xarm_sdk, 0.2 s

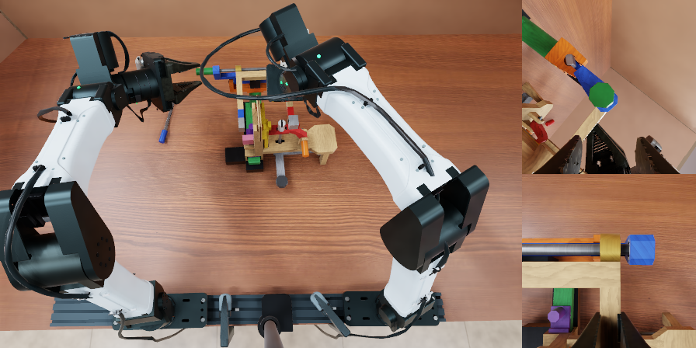R 448 -31 203, 49 5 -87, 6 -100 -3, 12. L 462 162 225, 46 -81 -35, 61 0 79, 35. Camera 62 30 787, 31 0 -95, -1 -100 0
right.set_servo_cartesian([448.0, -31.0, 203.1, -178.3, -29.3, 2.4])
right.set_gripper_position(106)
left.set_servo_cartesian([462.2, 161.9, 224.9, 114.1, 29.7, 42.2])
left.set_gripper_position(315)

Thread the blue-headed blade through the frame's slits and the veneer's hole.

right.set_servo_cartesian([448.1, -31.1, 203.1, -178.3, -29.3, 2.4])
right.set_gripper_position(0)
left.set_servo_cartesian([452.8, 193.1, 202.8, 117.0, 16.5, 41.8])
left.set_gripper_position(323)
